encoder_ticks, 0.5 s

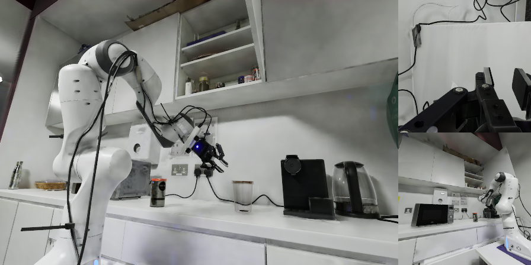R joints 10 -22 -21 -139 -62 102 19, 370 -283 589, -17 -78 -60, 1 61 -79, 25. Camera -373 -580 529, 85 47 25, 48 -88 3
2164,1798,1807,466,1340,3207,2267,25

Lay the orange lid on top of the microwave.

2167,1751,1930,253,926,3323,2504,25
